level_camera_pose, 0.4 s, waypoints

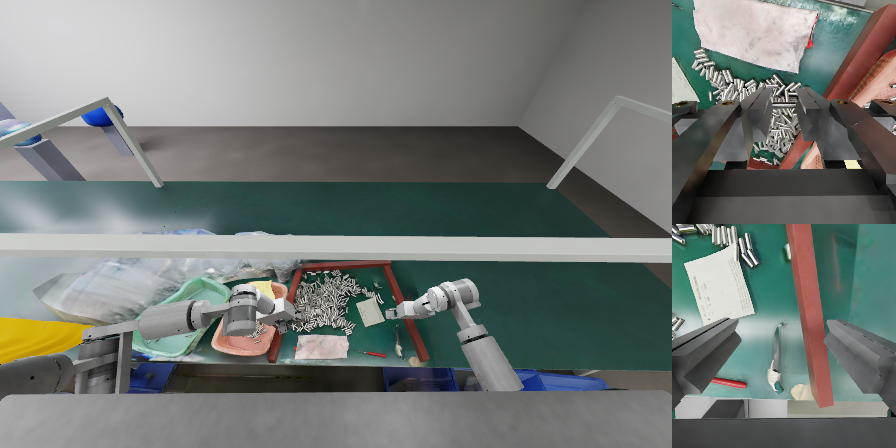R 249 864 379, 0 96 29, 100 0 1, 74. L -158 843 345, 20 96 17, -95 24 -20, 22. Base. Camera 966, 0 70 72, 100 1 0
R562716345500596529600500501074 L460711336520596517405524480022 B500500500

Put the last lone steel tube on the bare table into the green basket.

L430711351504596527411515457017 B500500499
